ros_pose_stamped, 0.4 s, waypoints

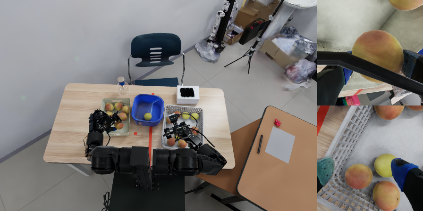R 281 -135 126, 44 23 -87, 43 -90 -3, 64. L 317 203 73, 16 -48 -86, 67 -59 46, 51. Camera -185 -45 1231, 49 0 -87, 3 -100 2
right_pose: {position: {x: 0.2812, y: -0.1353, z: 0.1262}, orientation: {x: -0.943, y: -0.209, z: -0.248, w: 0.069}}
right_gripper: {position: 0.0643}
left_pose: {position: {x: 0.3171, y: 0.2028, z: 0.0732}, orientation: {x: 0.890, y: 0.371, z: -0.018, w: 0.264}}
left_gripper: {position: 0.0512}

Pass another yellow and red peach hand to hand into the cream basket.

right_pose: {position: {x: 0.2789, y: -0.1845, z: 0.1055}, orientation: {x: -0.994, y: 0.000, z: -0.104, w: 0.024}}
right_gripper: {position: 0.0633}
left_pose: {position: {x: 0.3428, y: 0.1848, z: 0.0360}, orientation: {x: 0.887, y: 0.375, z: -0.022, w: 0.269}}
left_gripper: {position: 0.0462}
